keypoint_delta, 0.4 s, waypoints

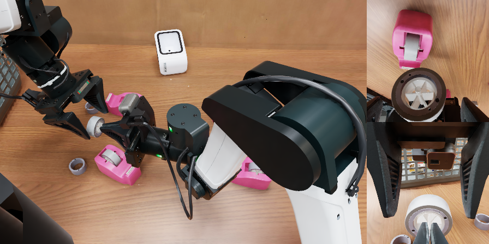R -158 426 323, -96 1 29, 29 1 96, 3. L -179 408 330, 44 88 -17, 34 1 94, 66. Camera 545, 0 78 63, 100 0 0

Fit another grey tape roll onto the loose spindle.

R500500500501500504499500496 L550491482392530541399527529
